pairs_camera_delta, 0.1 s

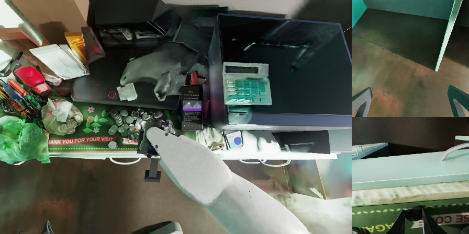R -66 101 562, -11 27 96, -99 -11 -8, 20. L -574 455 674, -42 -52 75, 91 -28 32, 89. Base. Camera 590, 10 -26 -96

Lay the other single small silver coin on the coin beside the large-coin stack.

R: position x=+11 y=-16 z=-6 rotation rx=+0.2 ry=-0.1 rz=-0.2 grip=-5 | L: position x=+0 y=+0 z=+0 rotation rx=+0.0 ry=+0.0 rz=-0.1 grip=-1 | base forward=+0 left=+0 turn_left=+0.0
